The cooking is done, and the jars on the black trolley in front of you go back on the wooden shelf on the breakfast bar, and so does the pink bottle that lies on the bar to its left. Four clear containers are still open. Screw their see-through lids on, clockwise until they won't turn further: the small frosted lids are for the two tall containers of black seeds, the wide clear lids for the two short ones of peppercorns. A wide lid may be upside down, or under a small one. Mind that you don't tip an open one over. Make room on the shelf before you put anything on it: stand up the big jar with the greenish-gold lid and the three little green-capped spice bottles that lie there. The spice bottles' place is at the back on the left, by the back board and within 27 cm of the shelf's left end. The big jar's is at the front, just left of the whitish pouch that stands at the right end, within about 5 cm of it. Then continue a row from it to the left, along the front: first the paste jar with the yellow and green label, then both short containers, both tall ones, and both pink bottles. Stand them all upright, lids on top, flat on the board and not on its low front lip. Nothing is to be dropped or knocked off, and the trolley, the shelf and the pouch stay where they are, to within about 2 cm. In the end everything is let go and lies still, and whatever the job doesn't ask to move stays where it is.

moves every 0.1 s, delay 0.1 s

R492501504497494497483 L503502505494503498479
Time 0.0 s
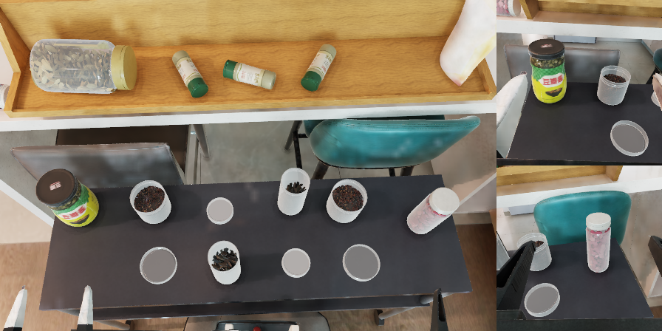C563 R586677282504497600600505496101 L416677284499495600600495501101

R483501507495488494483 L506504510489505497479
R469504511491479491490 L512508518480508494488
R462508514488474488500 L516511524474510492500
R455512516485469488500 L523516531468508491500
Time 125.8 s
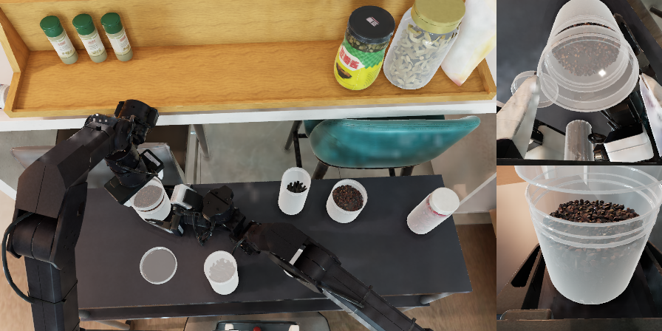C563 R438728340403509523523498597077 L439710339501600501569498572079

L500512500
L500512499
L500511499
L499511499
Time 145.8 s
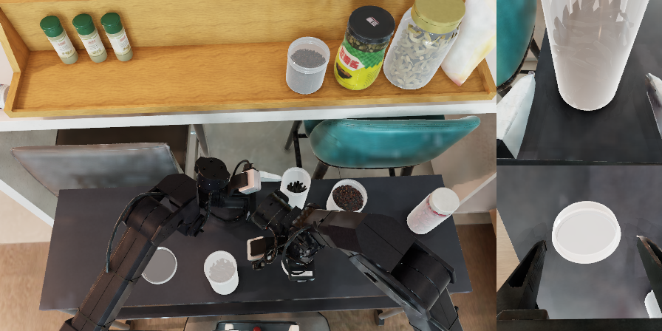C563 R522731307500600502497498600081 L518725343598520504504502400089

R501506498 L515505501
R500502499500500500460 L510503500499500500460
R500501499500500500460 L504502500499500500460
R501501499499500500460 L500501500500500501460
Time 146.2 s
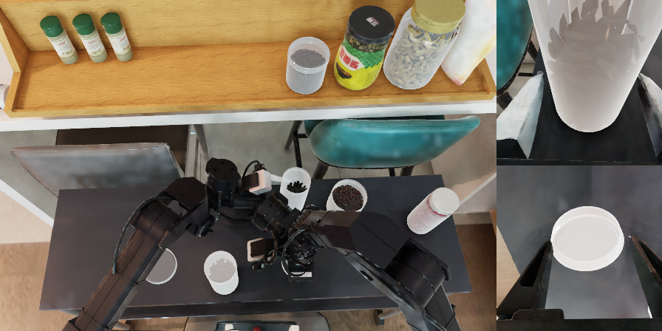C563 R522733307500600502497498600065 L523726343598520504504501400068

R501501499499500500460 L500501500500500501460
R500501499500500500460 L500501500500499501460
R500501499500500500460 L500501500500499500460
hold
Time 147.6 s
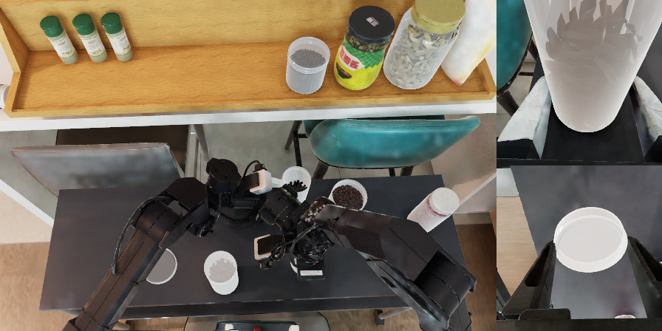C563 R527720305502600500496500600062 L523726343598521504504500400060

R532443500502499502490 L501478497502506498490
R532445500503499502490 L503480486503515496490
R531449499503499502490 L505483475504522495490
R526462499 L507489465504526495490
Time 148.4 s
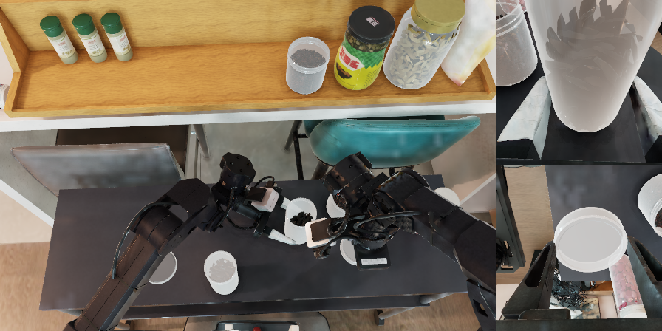C563 R546693304500600501494499600062 L526722319589517457456503410060

R501504499 L510502464500512504490
L515498477501507503490
L520496487501504501490
L530495493
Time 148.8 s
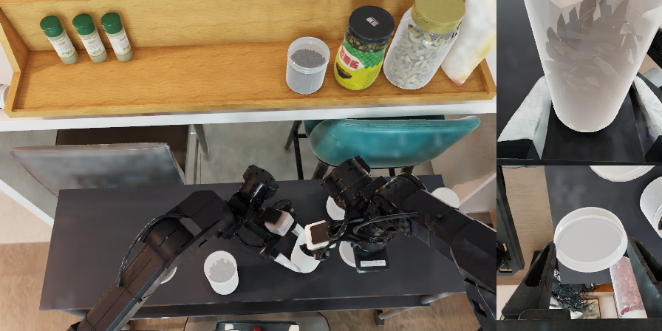C563 R547695303500600501494499600062 L530725306581522445444499417060

L539496495
L541498495
L538497495502502498490
L524501498
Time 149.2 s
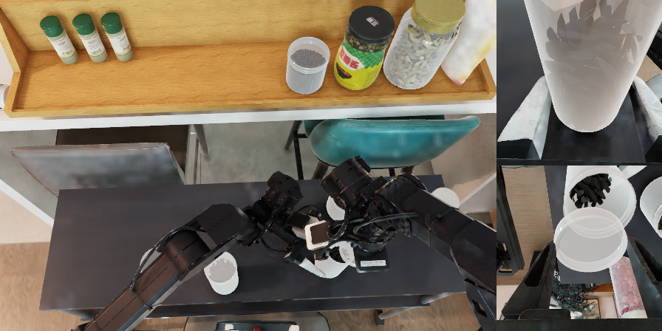C563 R547695303500600501494499600062 L543725304580522444443499418060

L511506500
L503509501
L501510502
L501504502
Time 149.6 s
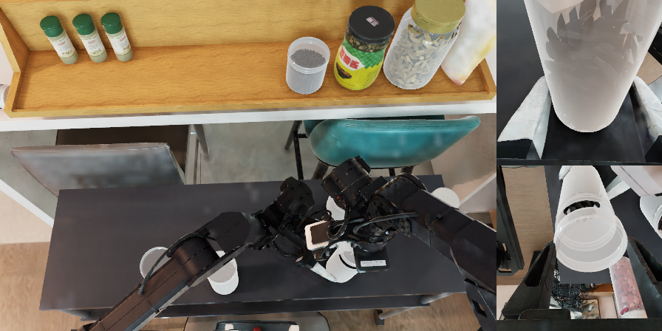C563 R547695303500600501494499600062 L548727302579522443441501419060

L500503502
L500503502
L500503502
L500503502
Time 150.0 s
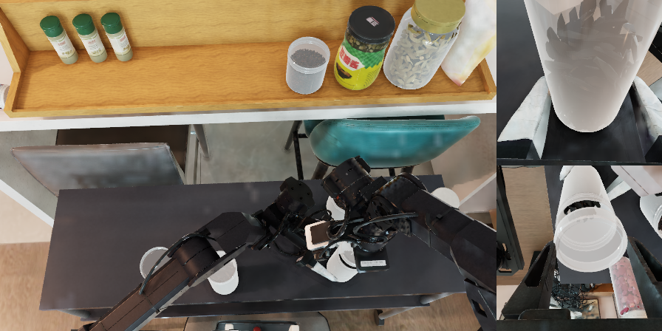C563 R547695303500600501494499600062 L548727302579521443441501419060

L499503502
L499503501
L500502501
hold
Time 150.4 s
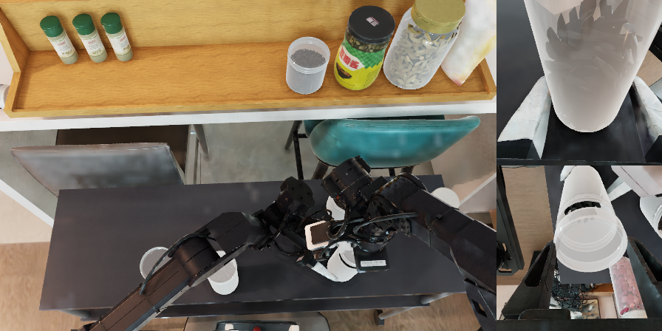C563 R547695303500600501494499600062 L549727302579521443441502419060

hold
hold
hold
hold
R500505500500499500504
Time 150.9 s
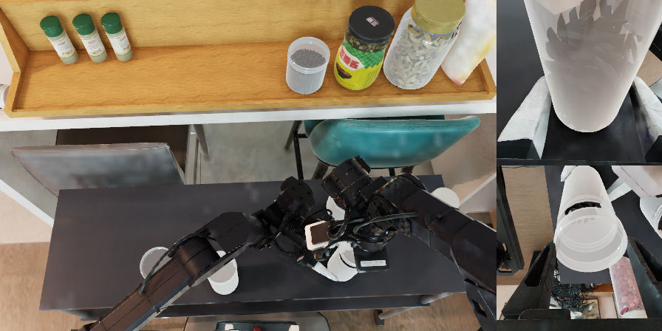C563 R547695303500600501494499600062 L549727302579521443441502419060

R501509499
R501512499
R500513500
R500512500
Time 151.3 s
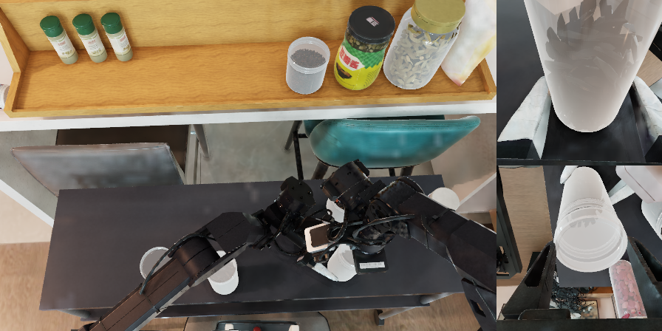C563 R547698303500600501493498600062 L549727302579521443441502419060

R500512500
R500508500
R500505500
R500505500
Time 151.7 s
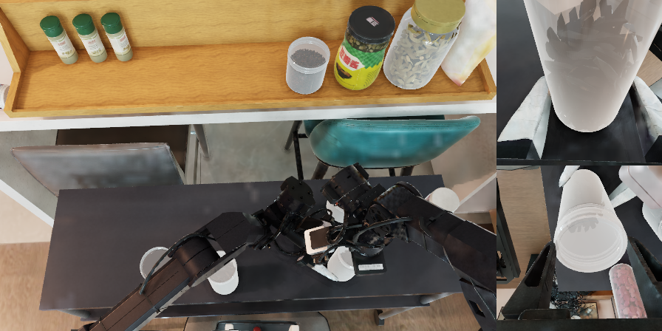C563 R547701303499600502493498600062 L549727302579521443441501419060

R501505500
R501505500
R500505500
R500505500
R501505500
R501505500
R500505500
R500505500
R500505500
R500505500
R500505500499515499500
R500506500499529499500
R500505501499532499500
R500505501499532500500
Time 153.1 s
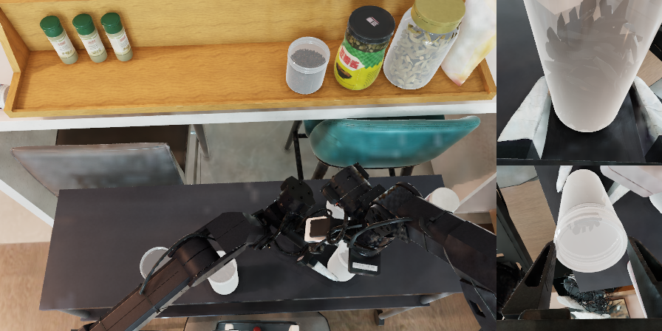C563 R547701303499600503520498598062 L549727303579521443441502419060

R500505501499532500500
R500505501499532500500
R500502501499518500500
R500501500499504499500
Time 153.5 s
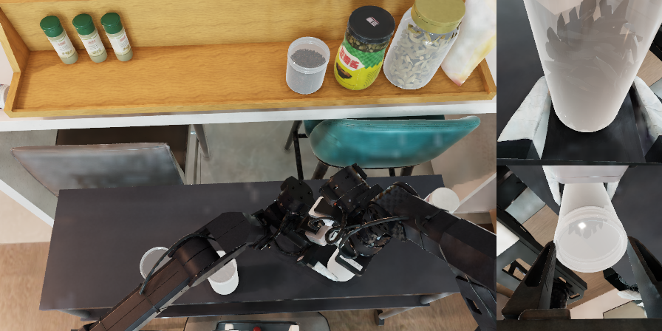C563 R547702304500600502560498580062 L549727303579521443441502419060

hold
hold
hold
hold
hold
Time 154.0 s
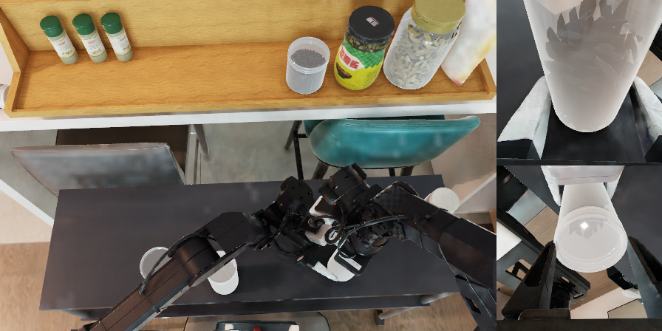C563 R547702304500600502561499579062 L549727303579521443441502419060

hold
hold
hold
R500502501500500500507
R500503501
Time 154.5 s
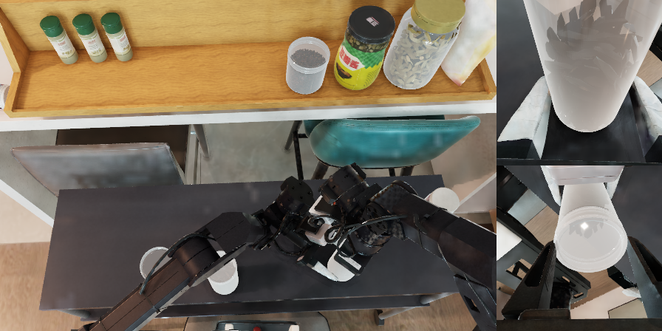C563 R547702304500600501561499579062 L549727303579521443441502419060

R500502501500520500500
R501502500500539501500
R501502501500544501500
R500501500500544501500
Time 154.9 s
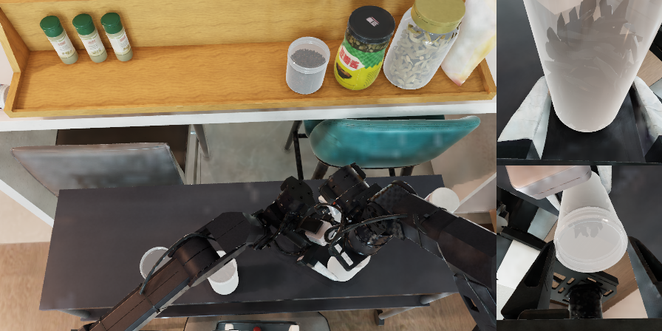C563 R547702304501600502586498551062 L549727303579521443441502419060

R500500500500544501500
R500500500500544501500
R500500500500544501500
R500500500500544502500
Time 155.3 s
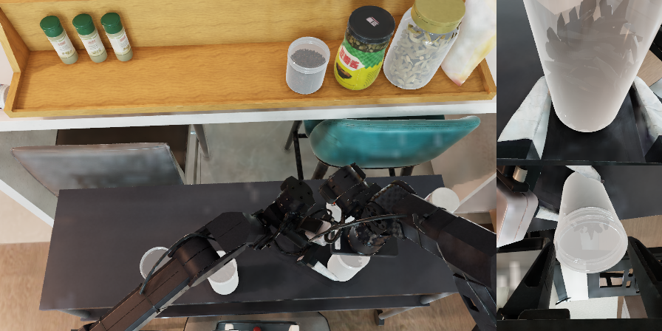C563 R547702304502600502599499485062 L549727303579521443441502419060

R501500500500545502500
R500500500500545502500
R501500500500545502500
R501499500500545502500
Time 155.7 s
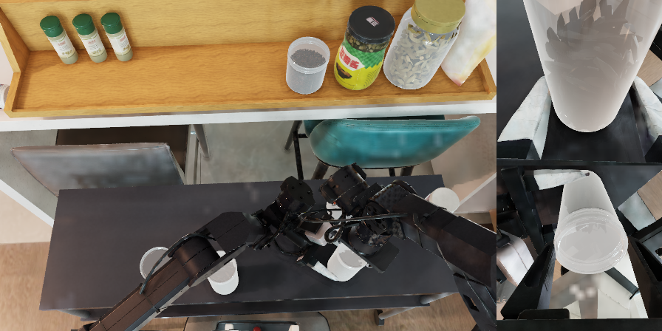C563 R547702304502600501568500427062 L549727303579521443441502419060

R500499500500526502500
R500498500500506501500
hold
hold
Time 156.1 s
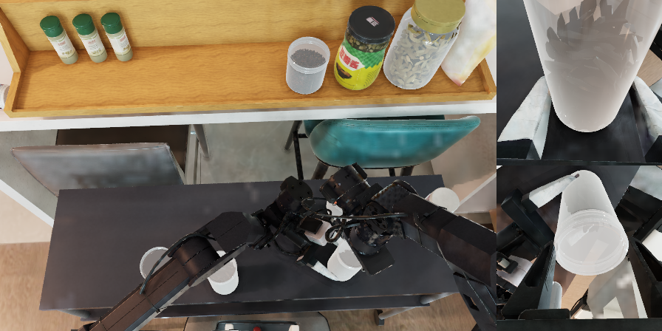C563 R547703304501600501543500410062 L549727303579521443441502419060

hold
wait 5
R500499500500500500514 L500500499500500500514
R500500500500500500509 L500500499500500500513
L500500499499500500511
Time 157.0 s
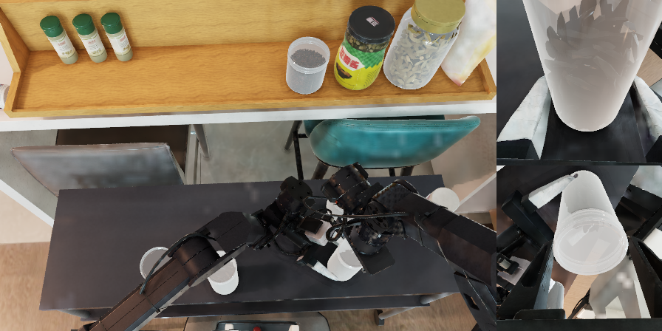C563 R547703304501600500542500409072 L548730303580523445443499418071

L502489498501502497500
L503484500503502496500
L503487500502502497500
L502494499
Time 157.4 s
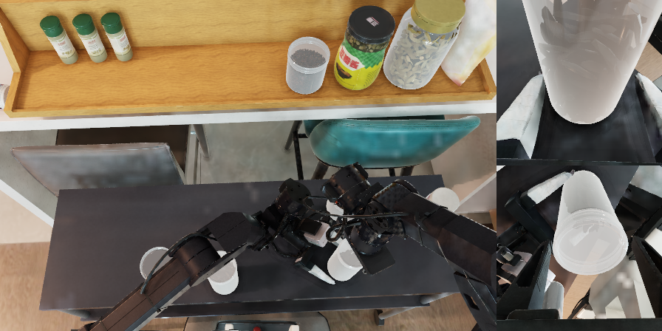C563 R547703304501600500542500409072 L548729303580523444442500418072

L501498500
hold
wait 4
R500491500 L491498506
R500483500 L482495512
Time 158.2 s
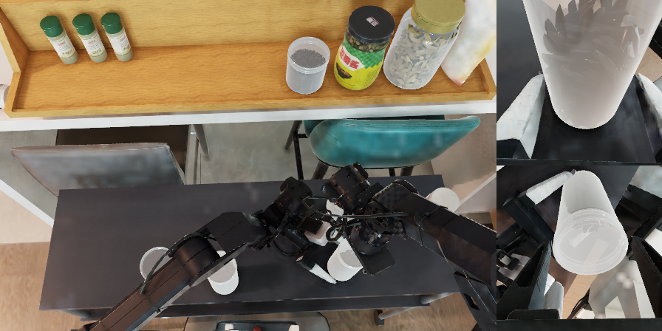C563 R547702304501600500542500409072 L548728303579522443441501419072

R500482501503495501500 L473492520
R500486500505490502500 L469491523
R503487497507481501500 L468490521494494506525
R505486495509473501500 L468488518490490511525
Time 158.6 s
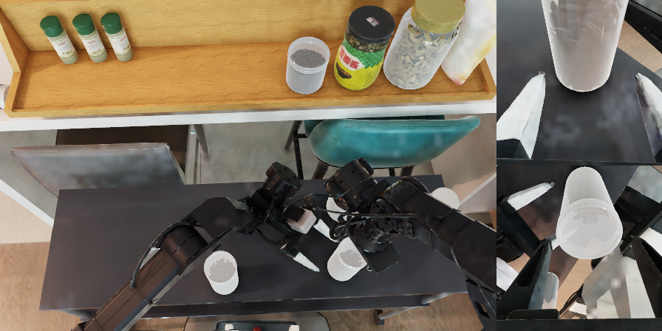C563 R548697304500600504552503415072 L538726310579522443442500419078

R506485492511468502500 L464489521490484516514
R508484490513465502500 L461491526492479519500
R509484488513465501500 L458492527494477519500
R509484487513465500500 L457492525497478519500
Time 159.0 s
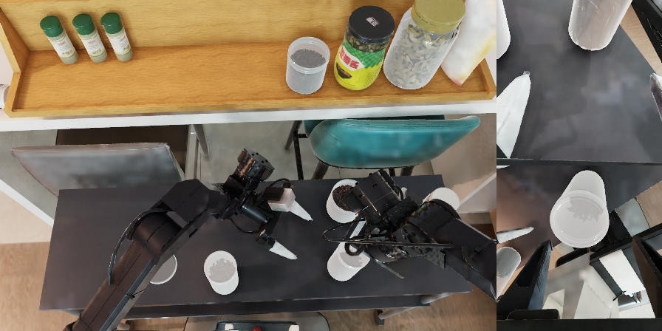C563 R550691301494598516586514451072 L525723319584535459465479409097

R509485488514465499500 L453494522499478520500
R509485488514466499500 L449494521500478521500
R509485487514466498500 L442496516499479522500
R510485487515467497500 L437496513499480523500
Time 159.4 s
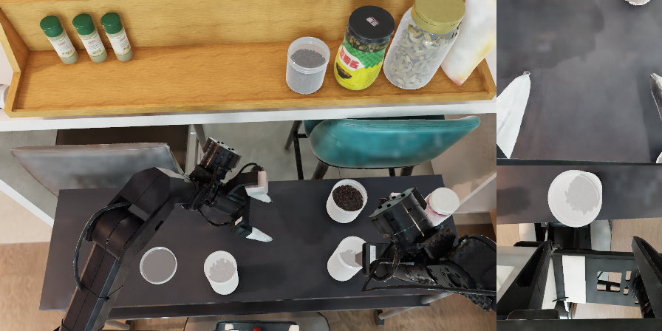C563 R553686296484595528599515506072 L506722329579560485501473404097

R509487488514470497500 L434497501497481523500
R508489489514473497500 L434497491496483522500
R506492492511481497500 L437498478494485522500
R505494493507487498500 L439499472493485522500
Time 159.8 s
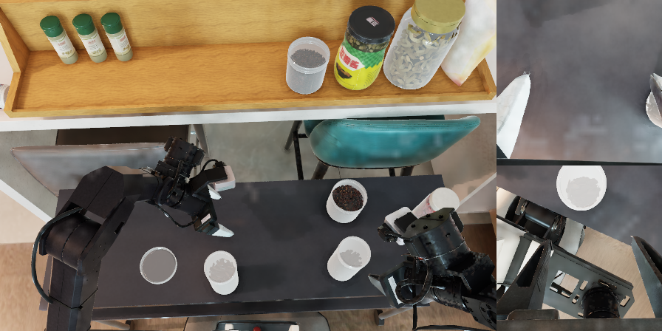C563 R555682292476590536587504549072 L480723330557582500534477409097

R503497497504494499500 L443499464495489524500
R502499499 L446500459497492526500
L454498457498496525500
L460497458499500524500
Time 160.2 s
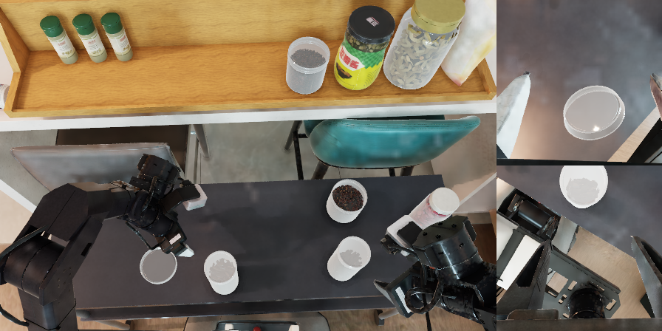C563 R556680290474589538582500557072 L457723317525597502554488416097

L472498468499502519500
L480498476499502514500
L490499488499500507500
L496500493
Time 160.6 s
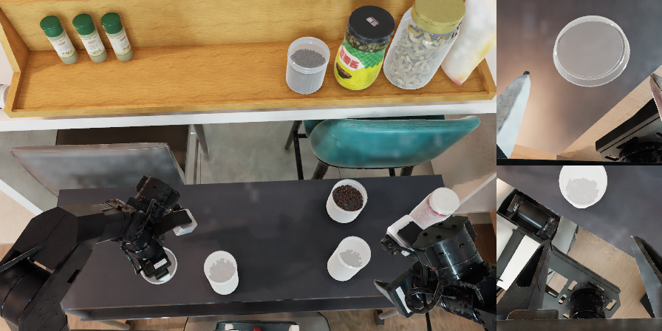C563 R556680290474589539583500556072 L446722307501600501554501416097

L499500498
L499500499
hold
L499510499
L499520498
L499525497
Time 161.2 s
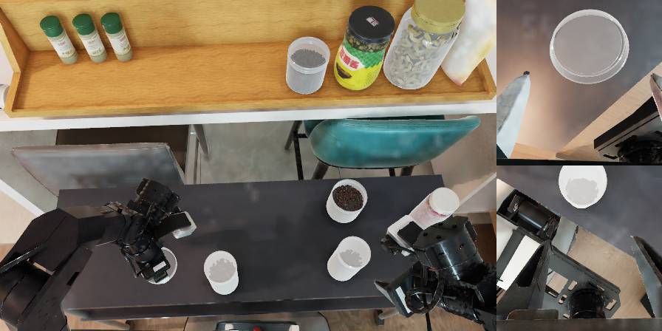C563 R556680290474589539583500556072 L446724306501600502554501416097

L499524496499501501500
L499521498
L499519498
L499512498500500501460
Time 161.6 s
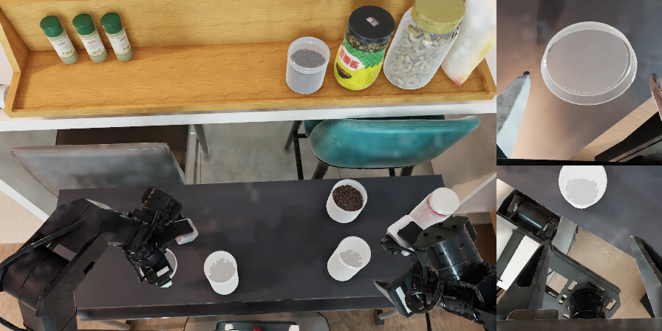C563 R556680290474589539583500556072 L446732306500600502554501416097

L499505498500500501460
L499501498500500501460
L499501499500500500460
L499501499500500500460
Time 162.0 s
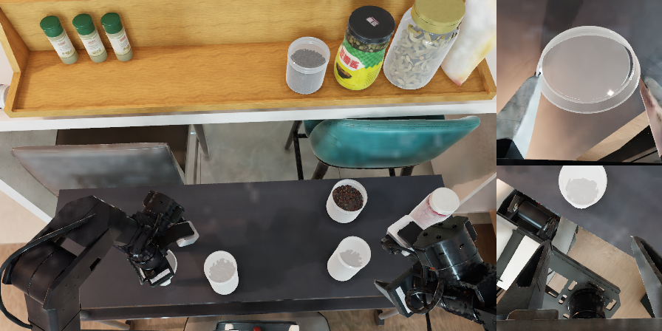C563 R556680290474589539583500556072 L445734305500600502554501416079

L499501499500500500460
hold
hold
hold
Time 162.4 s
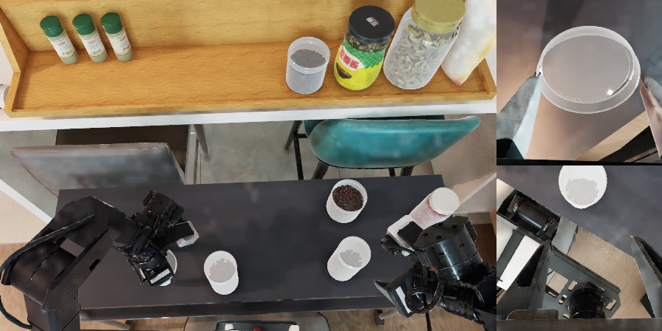C563 R556680290474589539583500556072 L445734305500600502554502416079

hold
R490496504501495506525 L500490500
R480491508503491511525 L500480500
R469484516507486517515 L508469508507494491490
R460480519509480521500 L516463517514488481490
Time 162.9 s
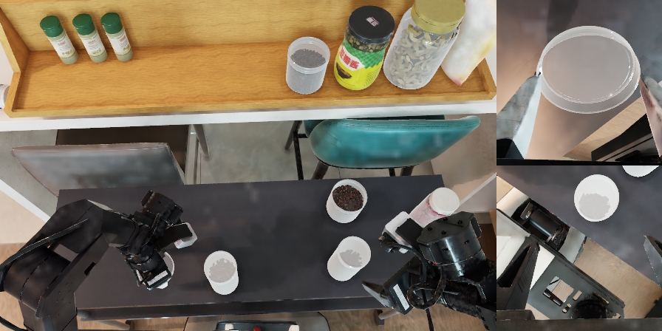C563 R550677292460583539576507564095 L445730304500600500555500416079

R456477523512477522500 L526455525518484472490
R454477525513475522500 L532452529519484468490
R455478525515474521500 L535446531518488465490
R457480525516474520500 L535443528516492463490
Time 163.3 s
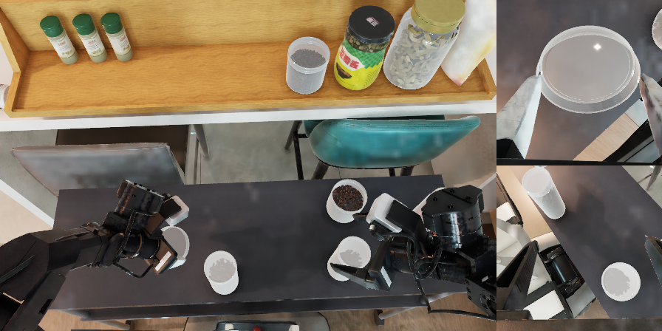C563 R532666301424556532545511589096 L457714313536590524570491429079

R459481524518474518500 L532438520514497463490
R461482525520475518500 L529436512513503464490
R462482525522476517500 L526434505514507467490
R463482524524477517500 L524434500515509470490
